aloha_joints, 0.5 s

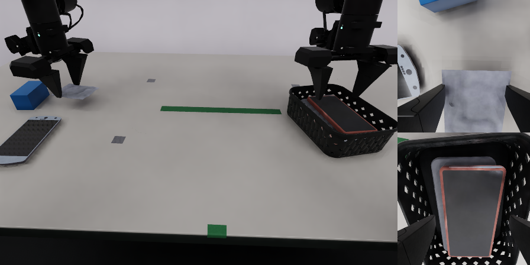R joints 8 125 86 -61 0 1, 354 -267 76, -15 -2 -99, 15 -99 -1, 79. L joints -1 127 91 -51 1 -77, 418 328 49, 0 1 -100, 98 -22 -1, 62. Camera -100 10 302, 81 1 -59, 2 -100 1
[-0.011, 2.216, 1.592, -0.890, 0.025, -1.341, 0.77, 0.139, 2.182, 1.499, -1.067, -0.007, 0.011, 0.99]

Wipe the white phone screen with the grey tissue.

[0.003, 2.048, 1.342, -0.792, 0.014, -0.927, 0.73, 0.139, 2.182, 1.499, -1.067, -0.007, 0.011, 1.00]
